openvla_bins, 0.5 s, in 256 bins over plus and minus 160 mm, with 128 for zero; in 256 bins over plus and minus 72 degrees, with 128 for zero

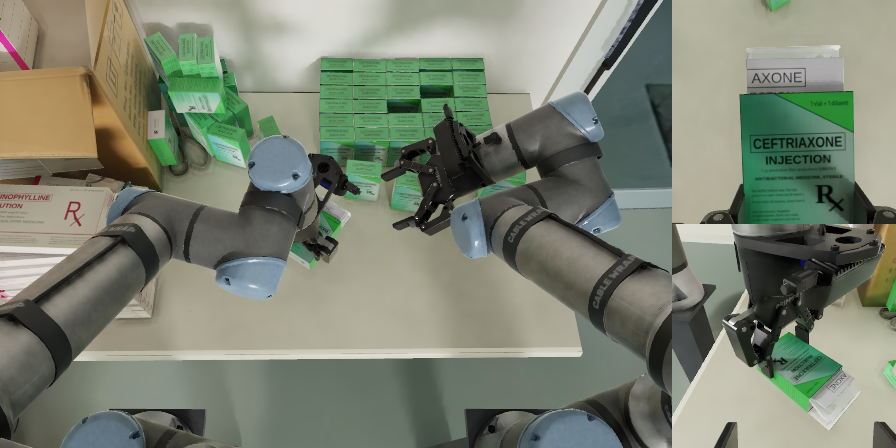R 85 -35 876, -81 36 46, -17 -90 41, 87. L -57 35 940, 4 35 93, 82 53 -23, 68. Camera 965, 1 -42 -91

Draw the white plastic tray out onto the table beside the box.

102 140 143 128 128 128 255 112 122 118 128 148 173 79
